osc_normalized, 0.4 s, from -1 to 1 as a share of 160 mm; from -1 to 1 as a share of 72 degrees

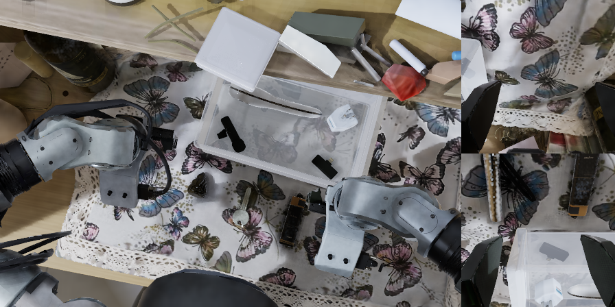R 215 -130 82, 0 -1 -100, 8 100 -1, 63. L 257 172 86, 25 2 -97, -6 100 0, 81. Camera 148 12 832, 15 3 -99, 22 -98 0

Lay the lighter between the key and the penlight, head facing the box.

[0.229, -0.355, 0.212, -0.003, 0.000, -0.004, -1.00, 0.000, 0.000, 0.000, 0.000, 0.000, 0.000, -1.00]
